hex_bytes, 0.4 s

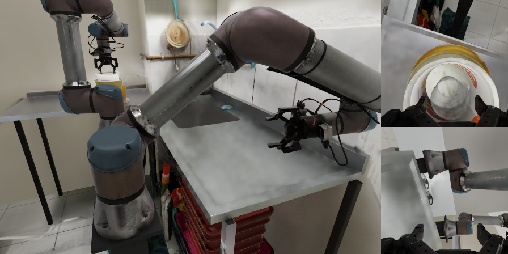R 254 291 657, -98 18 7, -17 -98 14, 88. L -562 218 1479, 0 100 -1, -81 0 -58, 82. Camera 442, 0 38 92, 100 0 0

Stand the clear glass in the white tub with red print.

8008008008008008000007FD8006C7800800800101
